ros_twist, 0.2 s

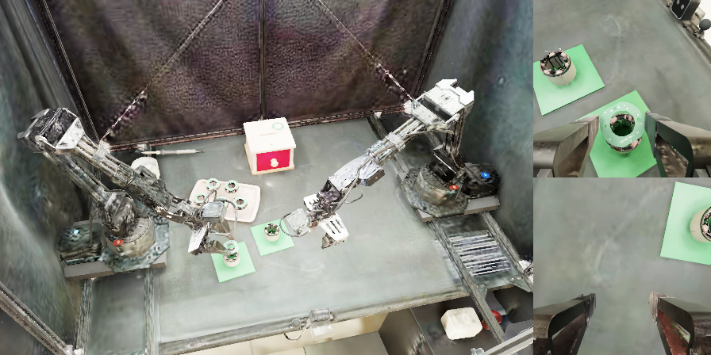R -133 -40 96, -5 17 -98, 95 30 1, 52. L -101 200 86, -26 -68 -69, -94 35 0, 42. Camera -703 218 1040, 65 -13 -75, -20 -98 0

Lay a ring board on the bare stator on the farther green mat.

right_twist: {linear: {x: 0.000, y: 0.000, z: 0.000}, angular: {x: 0.00, y: 0.00, z: 0.00}}
right_gripper: {position: 0.053}
left_twist: {linear: {x: -0.001, y: 0.000, z: -0.019}, angular: {x: 0.00, y: 0.00, z: 0.00}}
left_gripper: {position: 0.029}
